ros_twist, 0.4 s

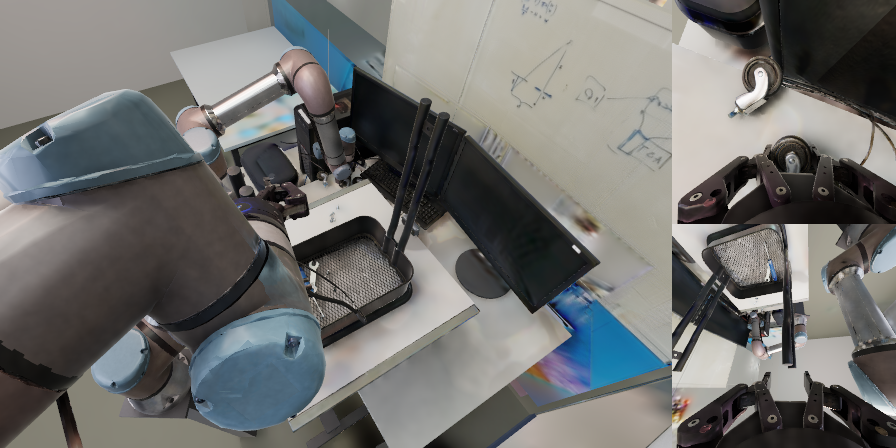R 313 -197 590, -27 85 -46, -95 -30 0, 55. L 474 700 -358, 0 0 -100, 63 78 0, 61. Camera 438 -502 941, -1 58 -81, 100 2 0

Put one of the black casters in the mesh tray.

right_twist: {linear: {x: 0.000, y: 0.000, z: 0.000}, angular: {x: 0.00, y: 0.00, z: 0.00}}
right_gripper: {position: 0.055}
left_twist: {linear: {x: -0.026, y: -0.082, z: 0.191}, angular: {x: 0.00, y: -0.01, z: -0.02}}
left_gripper: {position: 0.021}
